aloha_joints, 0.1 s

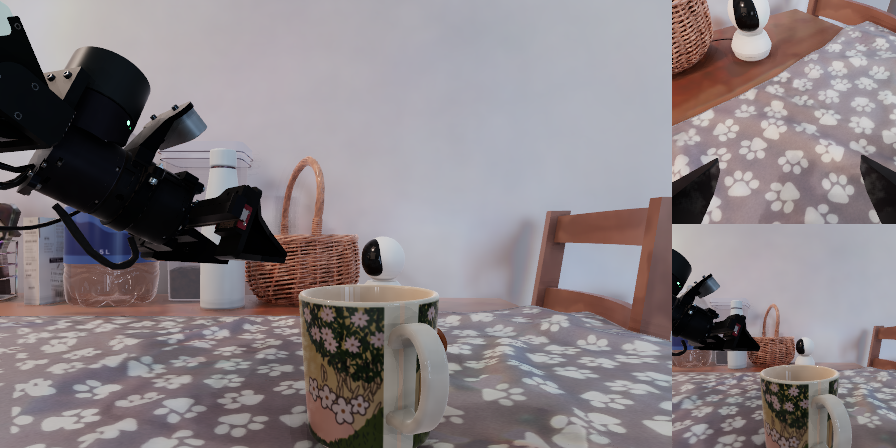R joints -20 107 46 35 22 8, 223 421 95, 64 64 -42, 72 -69 5, 87. Camera 304 -26 117, 1 100 2, 100 -1 0
[-0.354, 1.875, 0.807, 0.603, 0.381, 0.133, 1.00]

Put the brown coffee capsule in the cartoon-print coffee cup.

[-0.449, 1.858, 0.980, 0.218, 0.295, 0.196, 1.00]
